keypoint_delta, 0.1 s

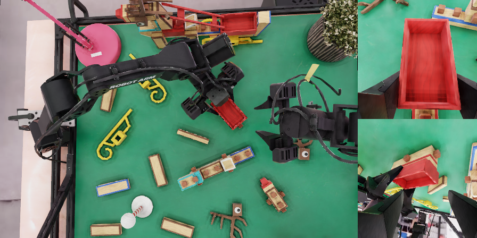R 107 690 29, -62 78 11, 6 19 -98, 54. L 22 766 76, 46 74 -50, -76 3 -65, 52. Camera 822, -13 99 5, 99 13 0

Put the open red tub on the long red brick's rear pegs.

R500500500500499504500501496 L500498501512497506490499487
